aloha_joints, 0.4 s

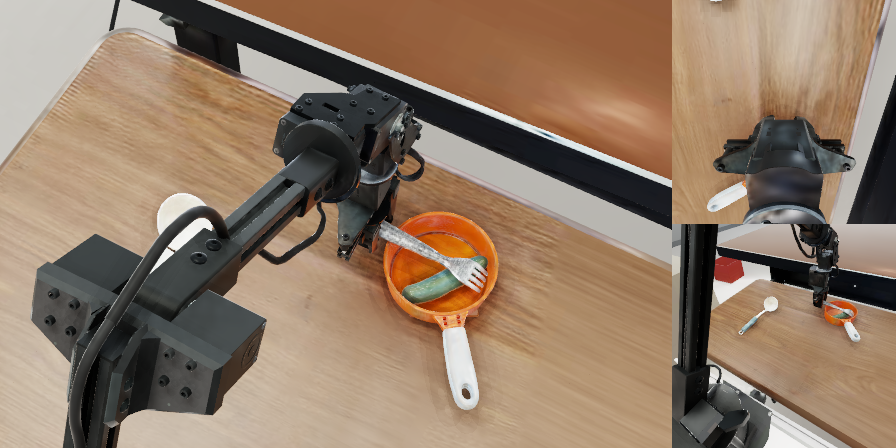R joints -4 32 -5 3 63 -96, 395 -31 35, 1 0 -100, 100 -2 1, 20. Camera 10 -175 804, 43 19 -88, 41 -91 0
[-0.073, 0.558, -0.082, 0.050, 1.103, -1.668, 0.39]

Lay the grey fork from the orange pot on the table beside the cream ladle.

[-0.031, 0.499, -0.129, 0.044, 1.216, -1.491, 0.34]
